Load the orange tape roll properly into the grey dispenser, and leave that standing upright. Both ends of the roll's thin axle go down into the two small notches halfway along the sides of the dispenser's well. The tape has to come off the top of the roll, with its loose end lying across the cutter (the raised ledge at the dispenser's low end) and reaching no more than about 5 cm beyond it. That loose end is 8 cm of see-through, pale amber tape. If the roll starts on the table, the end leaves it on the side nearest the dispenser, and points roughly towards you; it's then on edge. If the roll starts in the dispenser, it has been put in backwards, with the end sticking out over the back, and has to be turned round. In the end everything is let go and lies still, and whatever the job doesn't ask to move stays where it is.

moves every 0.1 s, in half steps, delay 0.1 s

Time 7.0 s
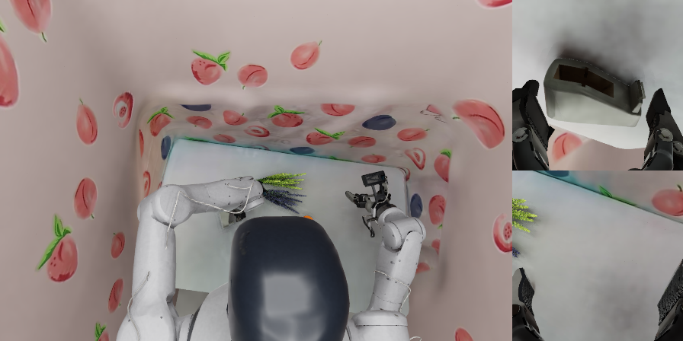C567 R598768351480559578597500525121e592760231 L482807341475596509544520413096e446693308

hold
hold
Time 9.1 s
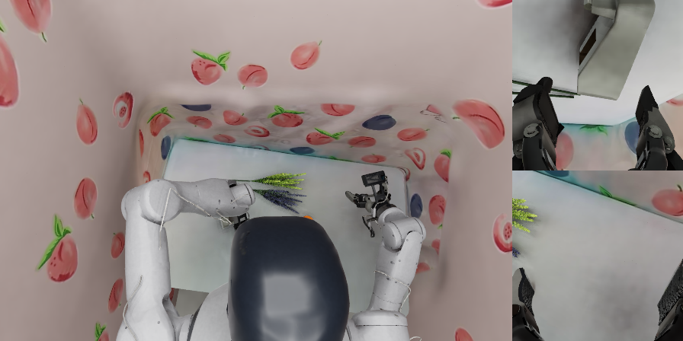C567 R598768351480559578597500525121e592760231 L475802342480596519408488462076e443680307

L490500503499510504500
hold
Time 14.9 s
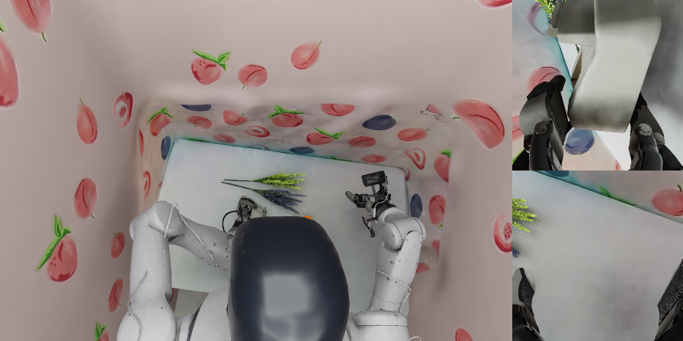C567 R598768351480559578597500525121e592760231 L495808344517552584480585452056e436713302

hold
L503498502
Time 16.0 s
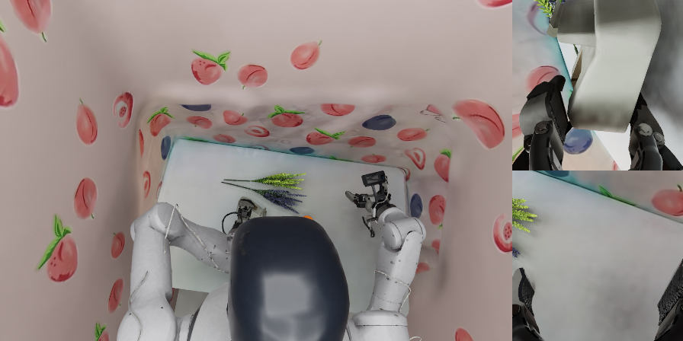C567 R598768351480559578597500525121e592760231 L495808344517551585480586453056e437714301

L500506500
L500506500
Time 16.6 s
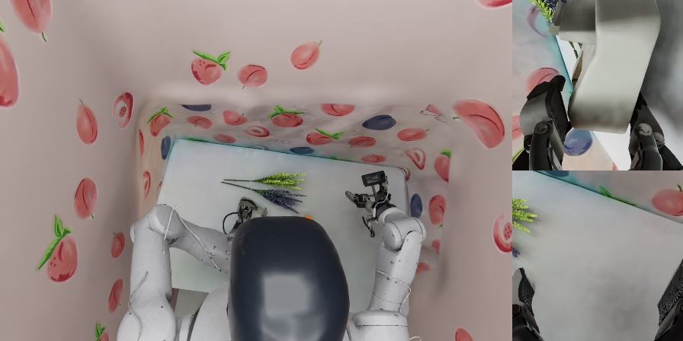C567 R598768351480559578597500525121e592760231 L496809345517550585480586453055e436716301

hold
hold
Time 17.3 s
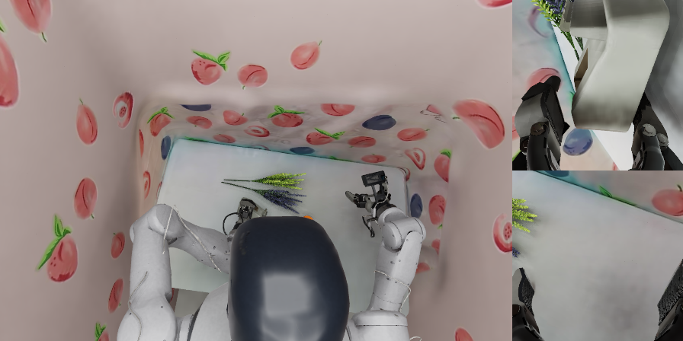C567 R598768351480559578597500525121e592760231 L496808344518551584480586453064e436715301

L493494490500500500512
L493494490500500500508
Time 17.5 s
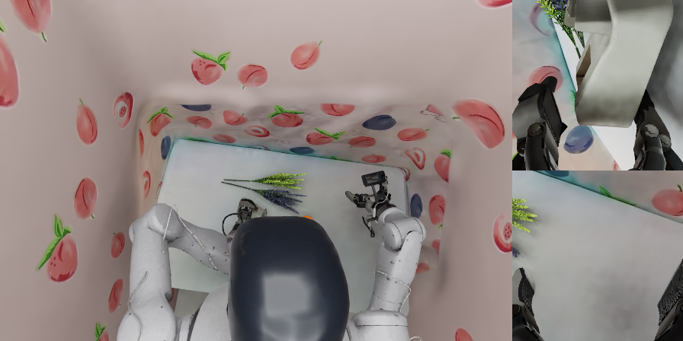C567 R598768351480559578597500525121e592760231 L495808343517550585480586453070e435715301

L493494493500500500511
L494496491500500500507e485504494
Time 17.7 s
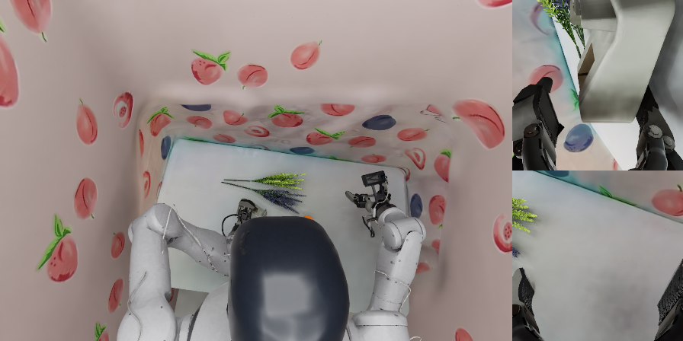C567 R598768351480559578597500525121e592760231 L495807342518550585480586453077e435715301

L493494490500500500509e482506494
L491498489500498500506
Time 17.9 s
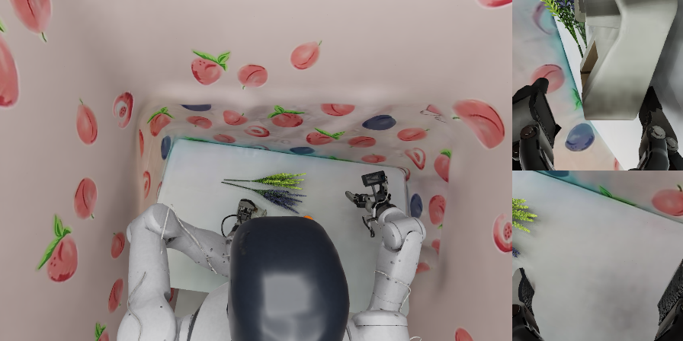C567 R598768351480559578597500525121e592760231 L495806341518550585480586454083e434715301

L492498487499500502506
L492496484
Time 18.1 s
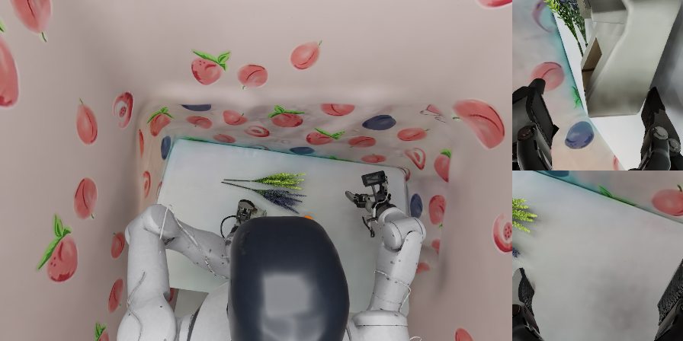C567 R598768351480559578597500525121e592760231 L494806340517550585480586454088e433715300

L489482482
L489470482
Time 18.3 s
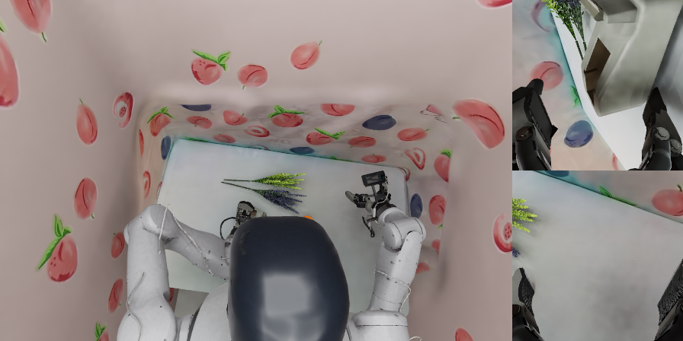C567 R598768351480559578597500525121e592760231 L494805339517550585480586453090e432714300

L490454480500500500495
L490440480500500500495e464470499
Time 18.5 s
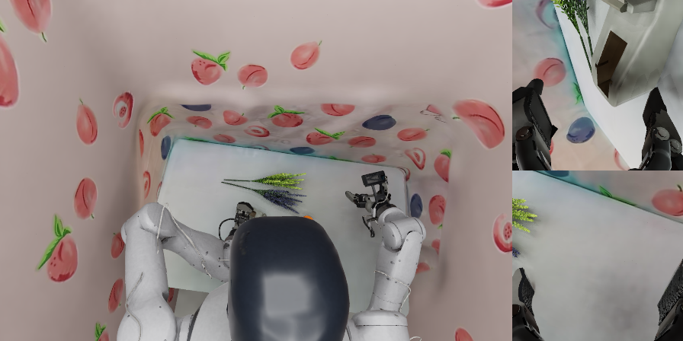C567 R598768351480559578597500525121e592760231 L493801337517550585480586453089e430712301

L493460490e469484495
L497488498
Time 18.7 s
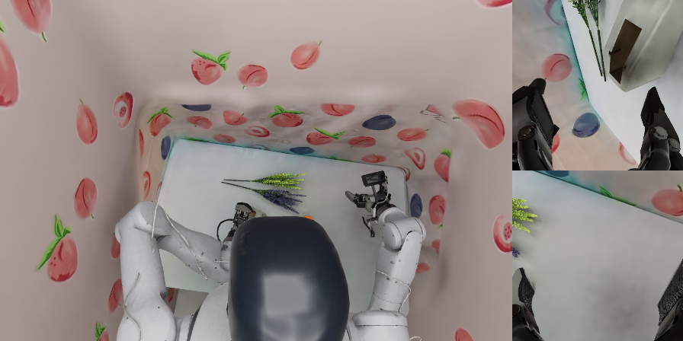C567 R598768351480559578597500525121e592760231 L492795335518550585480586454086e428710301

hold
hold
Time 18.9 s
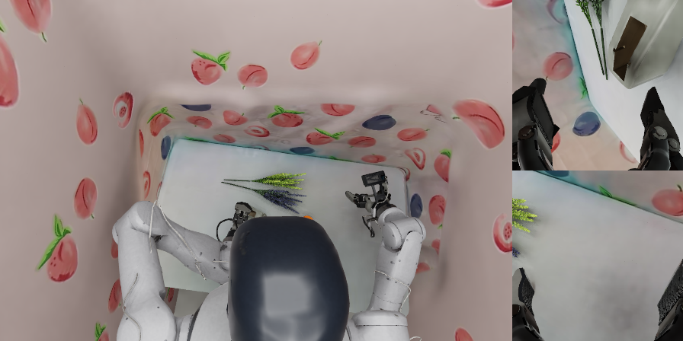C567 R598768351480559578597500525121e592760231 L492795335517550585480586453086e427709301

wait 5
L533494489500522500463
L568488478499544502463
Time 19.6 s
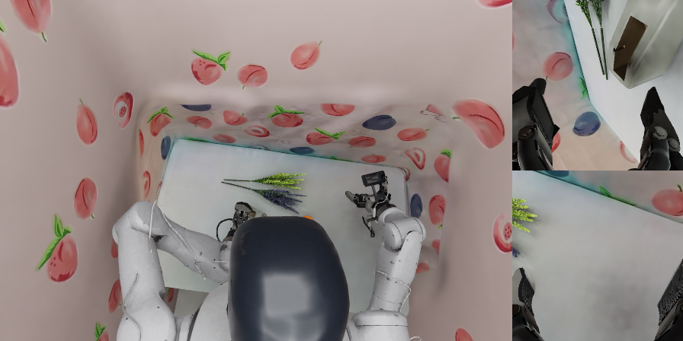C567 R598768351480559578597500525121e592760231 L493795334520550584478586454079e427709301

L582484478499552502475
L588486480500554500493
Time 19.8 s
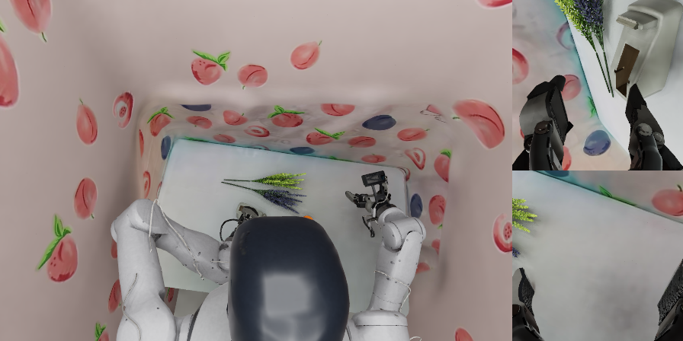C567 R598768351480559578597500525121e592760231 L501794332534551579470585458052e427706302

L584490487502554501500e504474508
L579496493500556503500e505476506
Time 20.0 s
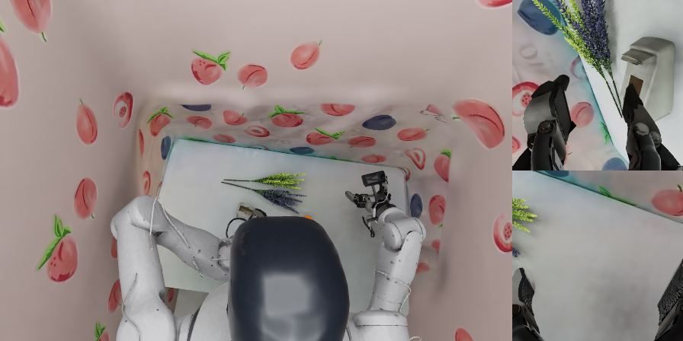C567 R598768351480559578597500525121e592760231 L511793329550552570462585464049e428703303

L577498499502556501500
L580498502502556501500
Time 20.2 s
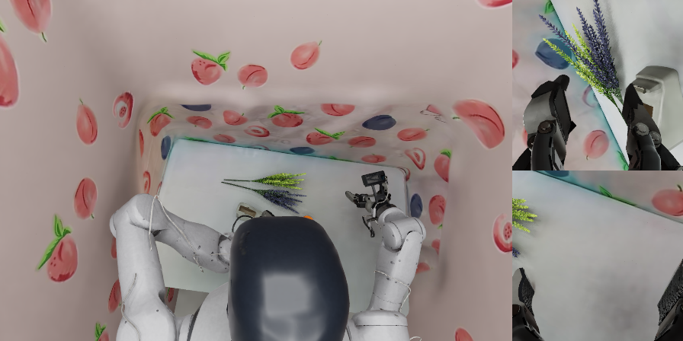C567 R598768351480559578597500525121e592760231 L519793327563552557455585473049e429700304

L577506499502554501500
L569508503502552501500
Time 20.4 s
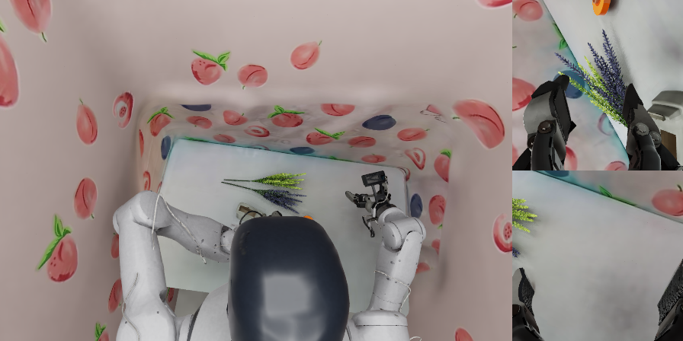C567 R598768351480559578597500525121e592760231 L528793326574553542450585482049e432698305

L563520506503538502500
L562528510504524501500
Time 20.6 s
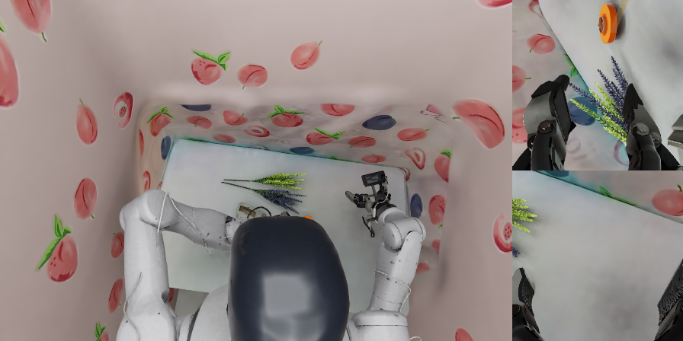C567 R598768351480559578597500525121e592760231 L534795326580553529447584492049e436698306

L563538499500524500500e547546497
L559544501500524500500e547552492
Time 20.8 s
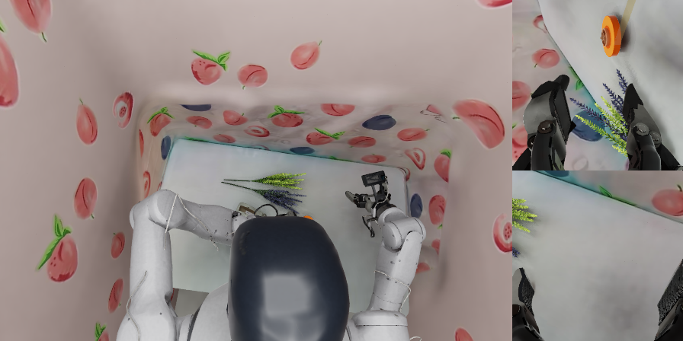C567 R598768351480559578597500525121e592760231 L541798326582553521446584497049e441701306

L535526506500512500500
L513506502
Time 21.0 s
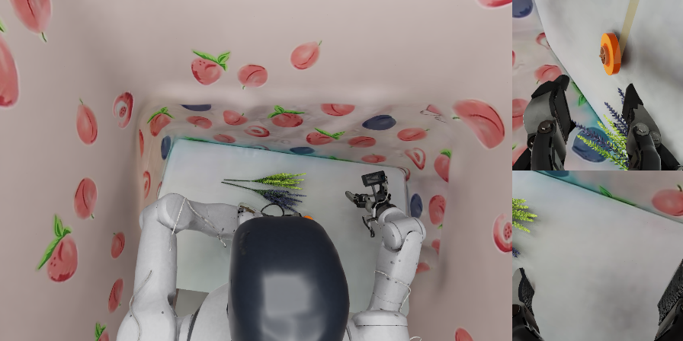C567 R598768351480559578597500525121e592760231 L545802326583554515446584501049e445705306

hold
hold
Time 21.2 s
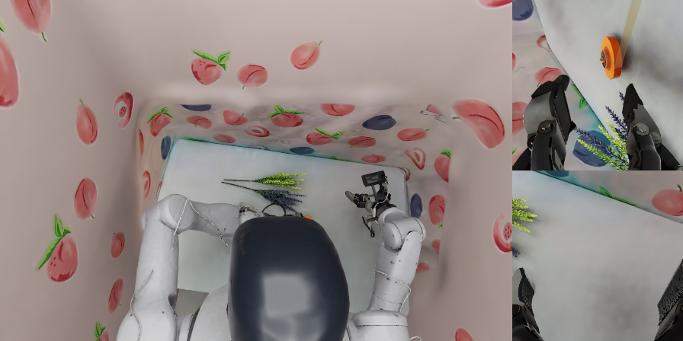C567 R598768351480559578597500525121e592760231 L546803326583554515446584501049e446706305

hold
L506504502503496500494
L509508501504494498493
L510512497503494500500
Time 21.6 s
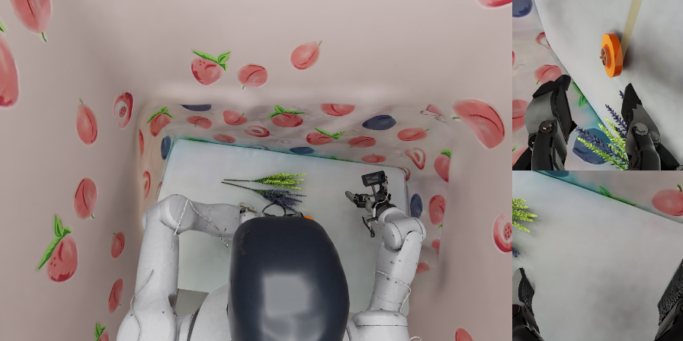C567 R598768351480559578597500525121e592760231 L547803327583553517446584501045e447706305

L510512500503492500500
L511512498503492500500
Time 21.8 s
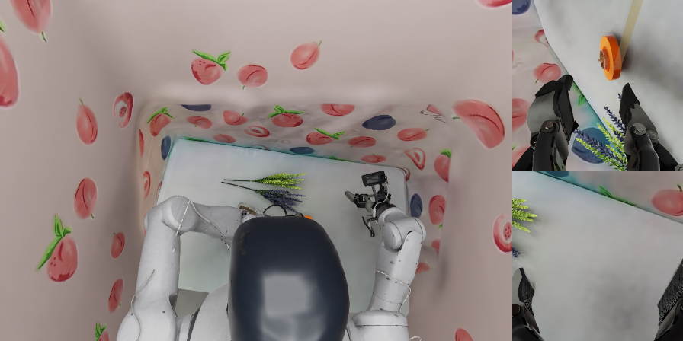C567 R598768351480559578597500525121e592760231 L547804327583553520446584501042e447708305

L510512497501492498500
L510512497504492498500
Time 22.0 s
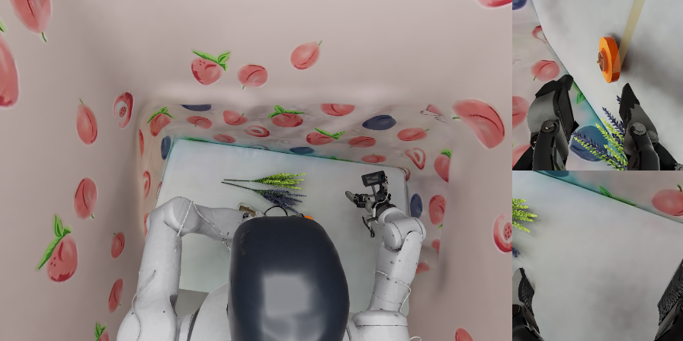C567 R598768351480559578597500525121e592760231 L548805327582552523446584500042e448709304

L510512500504492498500
L511512495501494498500
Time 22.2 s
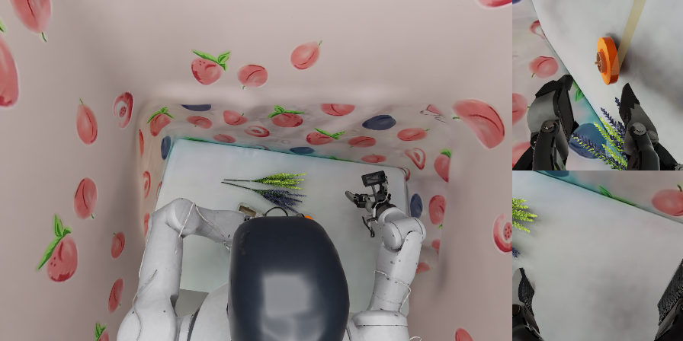C567 R598768351480559578597500525121e592760231 L549807327581552526447585499042e449711304

L510510500503492500500
L510510500504492498500
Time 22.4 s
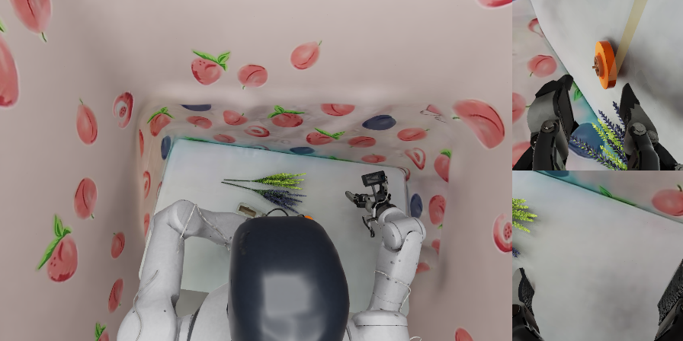C567 R598768351480559578597500525121e592760231 L550808327581551529447585499042e450713303

L511512498504492498500
L511510498
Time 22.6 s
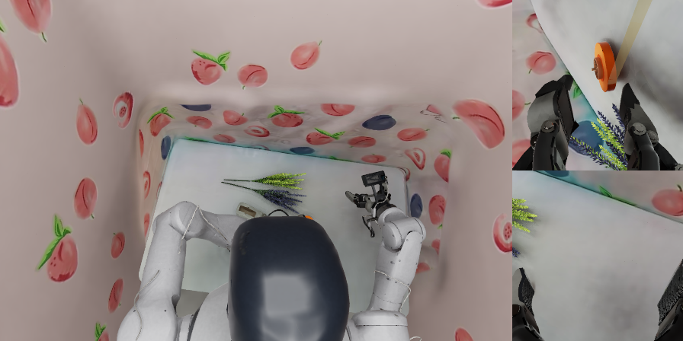C567 R598768351480559578597500525121e592760231 L551809327580550532447585498042e451714303

L513508499
L510506503
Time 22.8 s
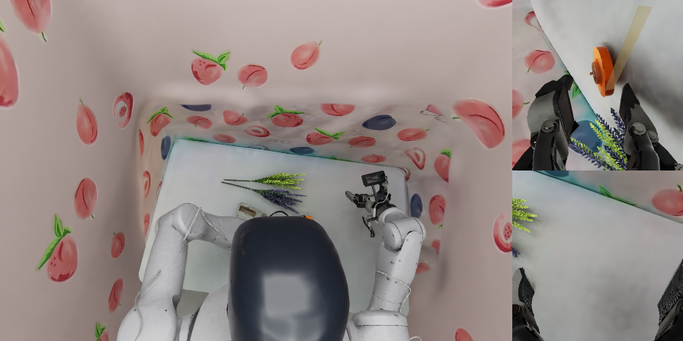C567 R598768351480559578597500525121e592760231 L552810327580550534448585498042e452716302

L510506503
L512506501
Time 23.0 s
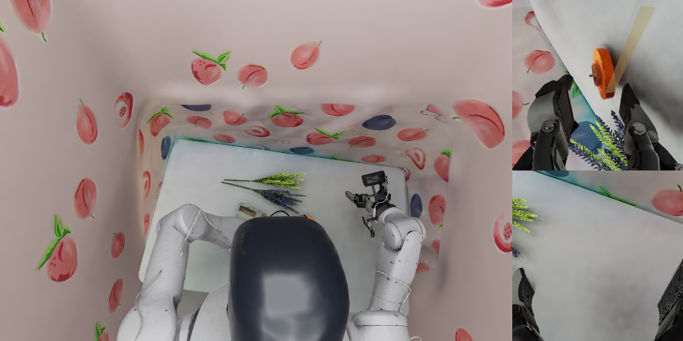C567 R598768351480559578597500525121e592760231 L553811328580550534448585498042e453716302

L510504503
L506504502
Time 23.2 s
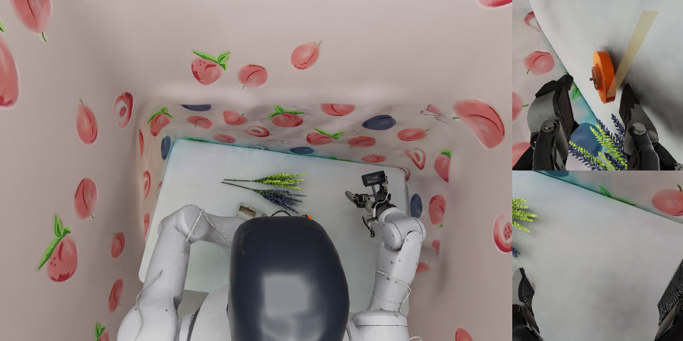C567 R598768351480559578597500525121e592760231 L554811328580550534448585498042e454717301

L504502501
hold
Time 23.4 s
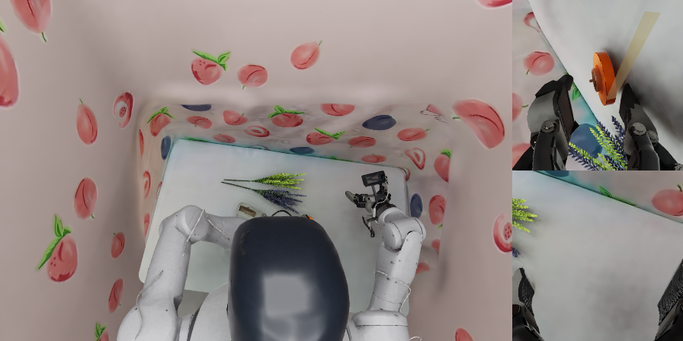C567 R598768351480559578597500525121e592760231 L554811328580550534448585498042e455717301

hold
hold
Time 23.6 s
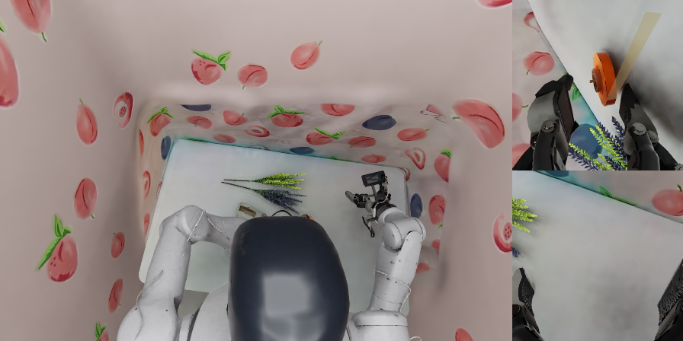C567 R598768351480559578597500525121e592760231 L554811328580550534448585498042e455717301

hold
L501500498500502500460
L500500500500502500460
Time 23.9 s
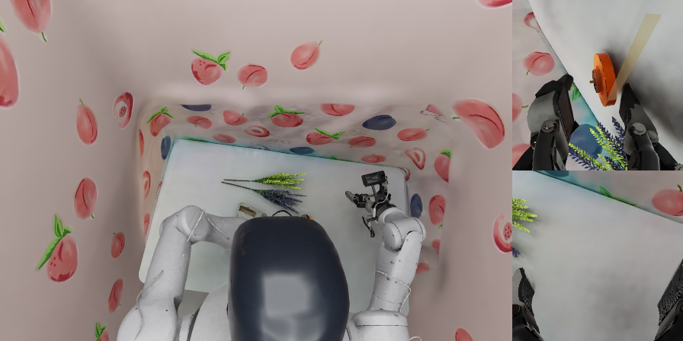C567 R598768351480559578597500525121e592760231 L554811328580550533448585498036e455717301

L499500502500500500472
L500500500500500500491
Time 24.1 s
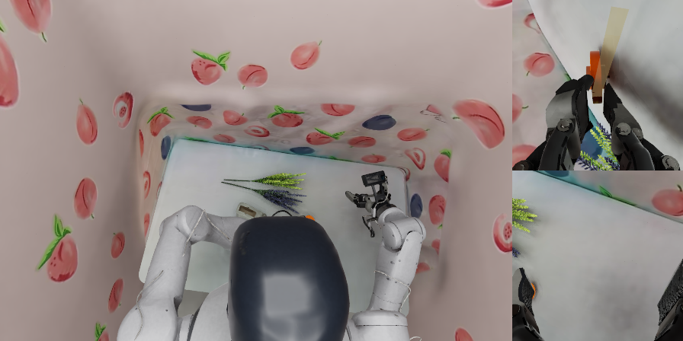C567 R598768351480559578597500525121e592760231 L554812328580550533448585498009e455717301

L500500500500500500492
L500500500500500500492
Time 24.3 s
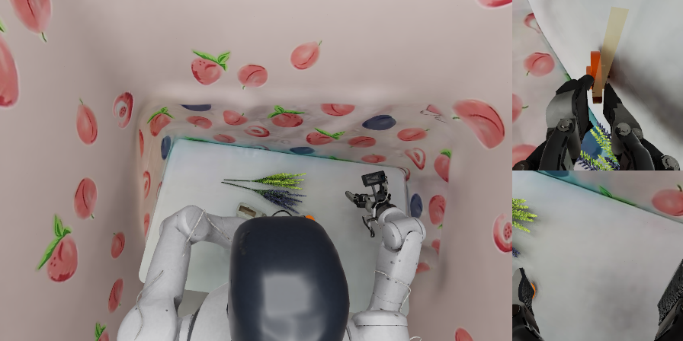C567 R598768351480559578597500525121e592760231 L554811328580550533448585498009e455717301

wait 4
L497486500496496502492
L493472500494494505492
L492462501490490507492
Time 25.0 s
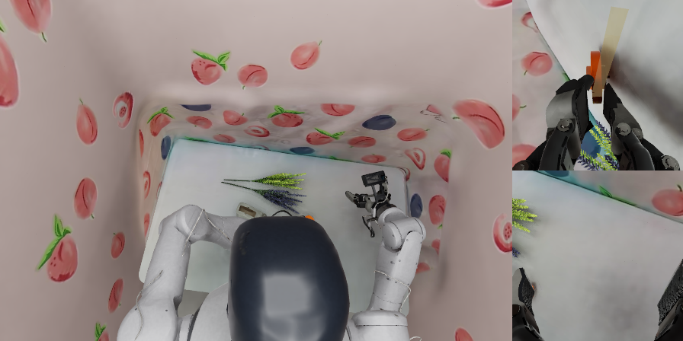C567 R598768351480559578597500525121e592760231 L554810328579552534446584496009e454716302

L490462503487486511492
L492454501483482513492
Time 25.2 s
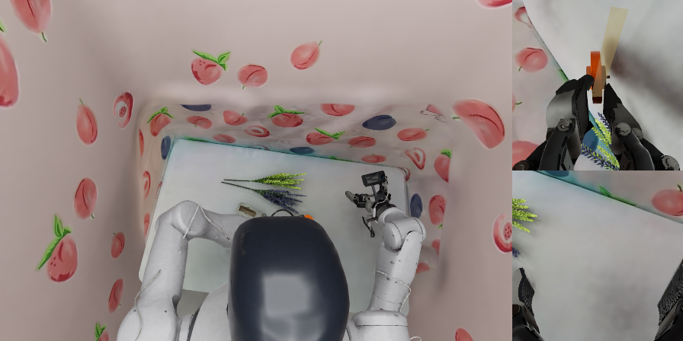C567 R598768351480559578597500525121e592760231 L552807328575557535443582489009e453712303

L490448500479480515492
L487444501479478515492
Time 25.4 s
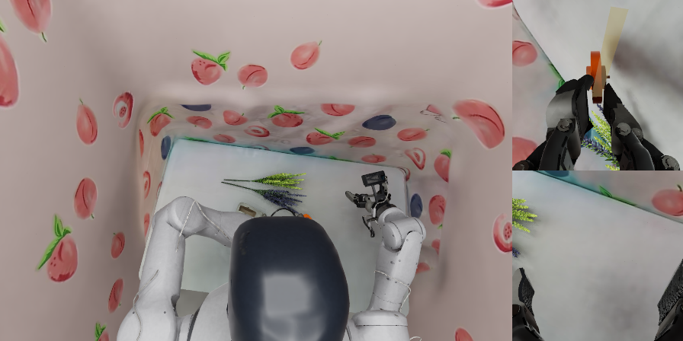C567 R598768351480559578597500525121e592760231 L551804327569564536440577479009e451707305

L480442503481478516492
L472448504479478515492
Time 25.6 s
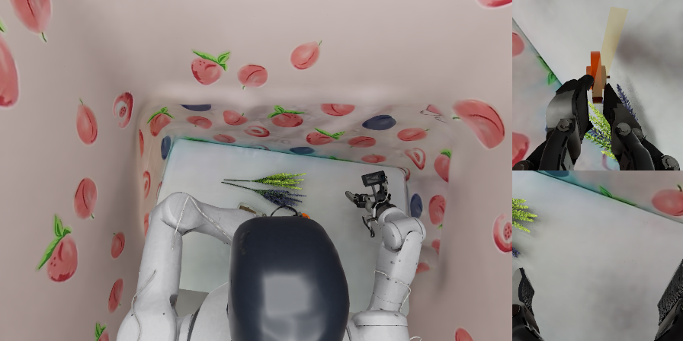C567 R598768351480559578597500525121e592760231 L549799327561571536437571468009e450703306

L464454509479478515492e469472505
L452470512481478516492e467482501
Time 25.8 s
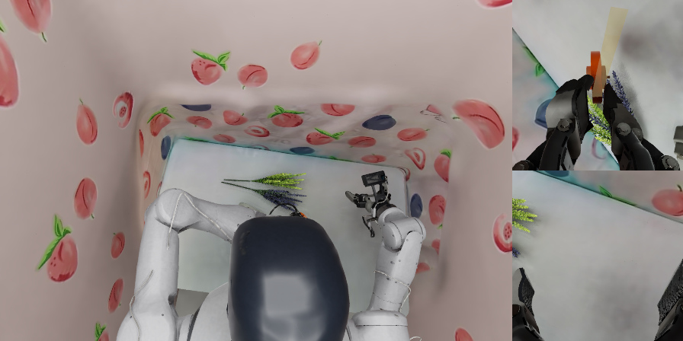C567 R598768351480559578597500525121e592760231 L545794327553577535436563457009e447699307

L446478513479476515492
L438486514481478516492
